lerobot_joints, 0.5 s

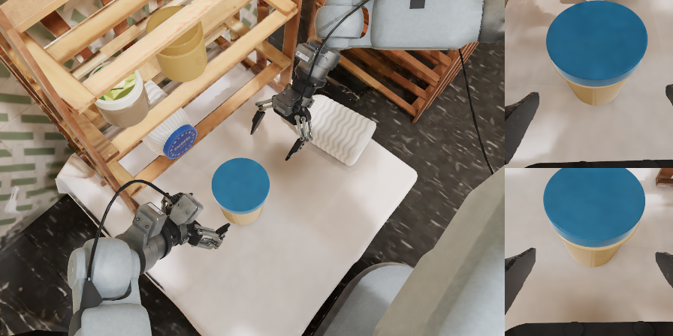R joints -23 33 -29 85 26 -5 -61, 431 -142 190, 1 70 -71, 100 -2 0, 100. L joints 23 -45 29 -88 -21 14 57, 434 48 187, -1 -71 -71, -100 1 0, 100. Camera 179 222 1057, 26 -32 -91, -77 -63 0
{"right_j1.pos": -23.5, "right_j2.pos": 33.2, "right_j3.pos": -28.8, "right_j4.pos": 84.6, "right_j5.pos": 26.0, "right_j6.pos": -4.8, "right_j7.pos": -61.2, "right_grip.pos": 99, "left_j1.pos": 23.2, "left_j2.pos": -44.5, "left_j3.pos": 28.8, "left_j4.pos": -87.6, "left_j5.pos": -20.7, "left_j6.pos": 13.9, "left_j7.pos": 57.4, "left_grip.pos": 99}

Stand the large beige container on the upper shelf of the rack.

{"right_j1.pos": -29.6, "right_j2.pos": 31.0, "right_j3.pos": -28.2, "right_j4.pos": 87.4, "right_j5.pos": 28.2, "right_j6.pos": -2.4, "right_j7.pos": -52.9, "right_grip.pos": 100, "left_j1.pos": 23.1, "left_j2.pos": -44.6, "left_j3.pos": 28.7, "left_j4.pos": -87.7, "left_j5.pos": -20.7, "left_j6.pos": 13.9, "left_j7.pos": 57.4, "left_grip.pos": 100}
